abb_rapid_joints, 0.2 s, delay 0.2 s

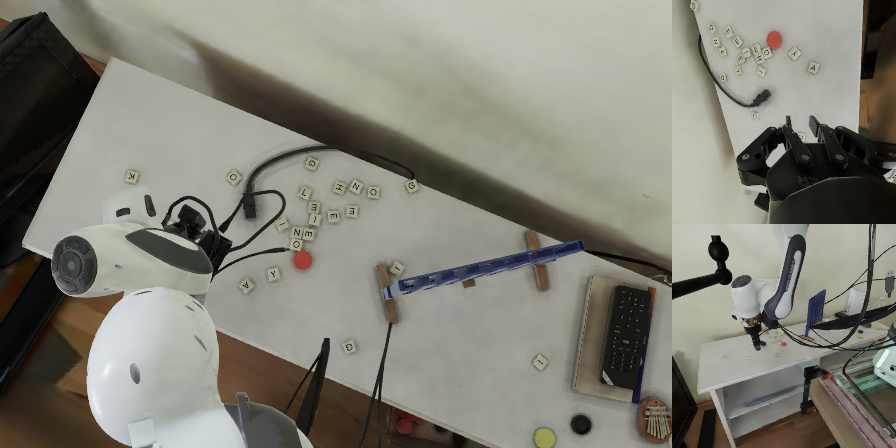R joints 38 41 6 -119 -57 156 13, 405 389 70, 26 -11 -96, -96 8 -27, 38. Camera 381 127 1266, 12 6 -99, 43 -90 0
MoveAbsJ [38.5,41.2,5.9,-118.8,-57.5,156.1,13.2], vmax, fine, tool0;
g_MoveTo 37.5;

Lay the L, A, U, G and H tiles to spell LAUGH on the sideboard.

MoveAbsJ [35.6,36.5,3.2,-128.1,-42.6,164.6,43.8], vmax, fine, tool0;
g_MoveTo 37.9;
